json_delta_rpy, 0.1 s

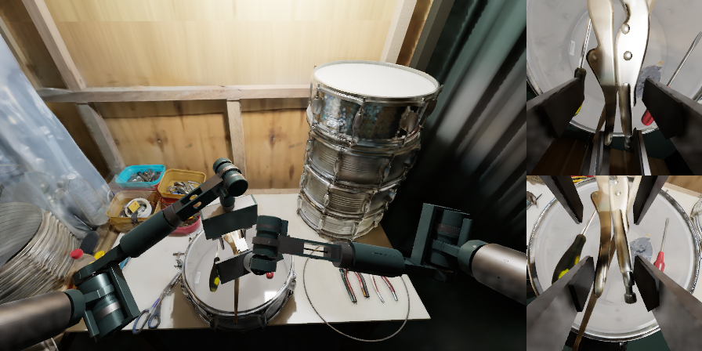R 464 60 230, 53 22 -82, 39 -92 1, 41. L 526 92 232, 0 1 -100, 38 -92 -1, 60. Base. Camera 106 0 834, 78 0 -63, -1 -100 0

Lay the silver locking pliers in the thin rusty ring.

{"right": {"grip": 0.00}, "left": {"position": {"x": 1.7, "y": 1.1, "z": 3.3}, "rotation": {"roll": 0.1, "pitch": -0.2, "yaw": 0.1}, "grip": 0.74}}
